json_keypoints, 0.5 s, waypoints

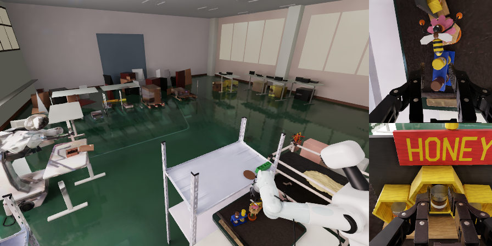R 558 -80 124, 92 23 -32, 24 -97 0, 23. L 499 157 302, 30 -32 -90, -94 8 -34, 33. Camera -117 1122 1421, 79 -45 -42, -49 -87 0
{"right": {"points": [447.8, -107.0, 162.4, 552.9, -58.7, 123.7, 563.3, -100.5, 123.8]}, "left": {"points": [463.2, 195.5, 410.1, 474.1, 159.3, 293.2, 523.8, 154.9, 311.2]}}

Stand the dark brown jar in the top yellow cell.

{"right": {"points": [452.3, -104.0, 160.3, 560.0, -66.4, 121.7, 565.0, -85.8, 121.8]}, "left": {"points": [463.1, 195.6, 410.1, 474.0, 159.3, 293.2, 523.8, 154.9, 311.2]}}
